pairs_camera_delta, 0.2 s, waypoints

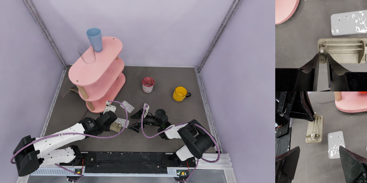R -42 185 894, -98 -11 14, 18 -60 78, 78. L -189 201 907, 9 -8 99, 94 34 -6, 13. Camera 973, 2 -53 -85

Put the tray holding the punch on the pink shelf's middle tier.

R: position x=-9 y=+3 z=+39 rotation rx=+16.0 ry=+8.5 rz=-2.5 grip=-1 | L: position x=-9 y=+3 z=+10 rotation rx=-0.5 ry=-3.0 rz=-1.1 grip=-13
